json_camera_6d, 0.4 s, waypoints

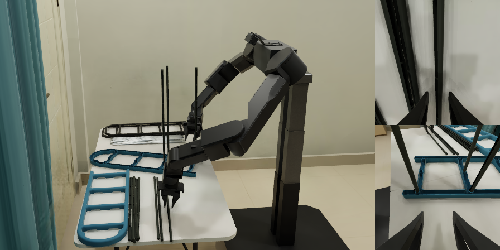R 12 74 2223, -21 72 -67, -97 -8 22, 40. L -77 327 1713, -13 94 33, 99 10 12, 27. Camera 917, 0 -94 -34
{"right": {"position": [0.012, 0.074, 2.223], "rotation": [-0.103, -0.694, -0.713, -0.971, -0.084, 0.222], "gripper": 0.040}, "left": {"position": [-0.077, 0.327, 1.713], "rotation": [-0.079, -0.341, 0.937, 0.988, 0.096, 0.118], "gripper": 0.027}}

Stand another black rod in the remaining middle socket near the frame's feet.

{"right": {"position": [0.012, 0.074, 2.223], "rotation": [-0.103, -0.693, -0.713, -0.971, -0.083, 0.222], "gripper": 0.040}, "left": {"position": [-0.065, 0.338, 1.717], "rotation": [-0.084, -0.336, 0.938, 0.990, 0.081, 0.118], "gripper": 0.027}}
